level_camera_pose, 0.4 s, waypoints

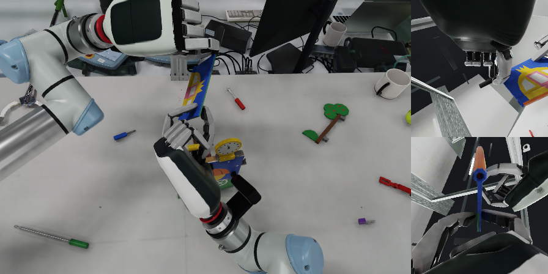R 5 404 322, 33 -53 78, -88 -47 5, 8, tips 23 114 200, 29 136 201, 11 102 144, -14 105 142, -31 108 141. L 36 358 427, 92 37 17, 40 -81 -42, 13, tips -28 104 208, -30 132 208, -15 98 148, 10 103 143, 26 109 141. Camera 804, 4 85 52, 100 -4 0
R501601330533447578412453505008t500500500i500500500m500500500r500500500l500500500 L509590357592537517540419458013t500500500i500500500m500500500r500500500l500500500

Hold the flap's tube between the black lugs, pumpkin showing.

R501601331533447578412453506000t500501499i500498499 L509589357592537517540419458000t500499501
